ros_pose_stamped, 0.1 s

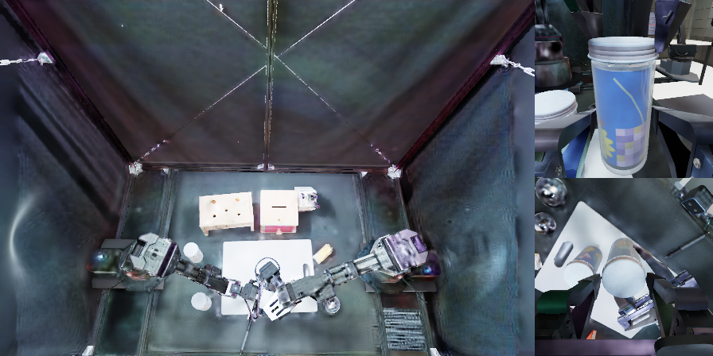R -149 -63 200, -2 0 -100, -64 77 1, 52. L -150 -62 127, -26 -96 -6, -96 26 1, 48. Camera -229 18 1237, 45 -2 -89, 1 -100 2
right_pose: {position: {x: -0.1486, y: -0.0630, z: 0.2002}, orientation: {x: 0.338, y: -0.941, z: -0.005, w: 0.008}}
right_gripper: {position: 0.0524}
left_pose: {position: {x: -0.1498, y: -0.0622, z: 0.1273}, orientation: {x: 0.445, y: -0.575, z: 0.412, w: 0.549}}
left_gripper: {position: 0.0478}

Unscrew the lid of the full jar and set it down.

right_pose: {position: {x: -0.1488, y: -0.0638, z: 0.2099}, orientation: {x: 0.359, y: -0.933, z: -0.003, w: 0.005}}
right_gripper: {position: 0.0112}
left_pose: {position: {x: -0.1507, y: -0.0623, z: 0.1276}, orientation: {x: 0.444, y: -0.574, z: 0.413, w: 0.551}}
left_gripper: {position: 0.0049}
